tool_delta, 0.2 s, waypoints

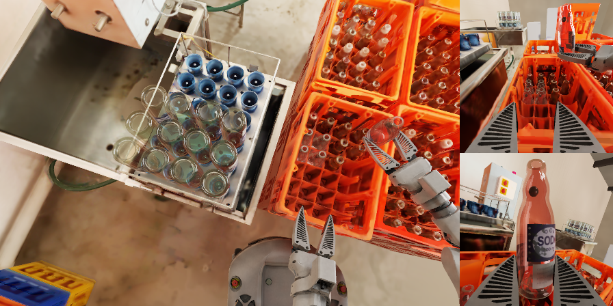R 425 716 236, -53 5 85, 81 -26 52, 64. L 229 730 1, 27 45 85, 95 0 -30, 68. Base. Camera 1639, -1 97 24, 100 1 0

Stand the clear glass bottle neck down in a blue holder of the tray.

R507487513505498491460 L500500500500500500502 B500500500
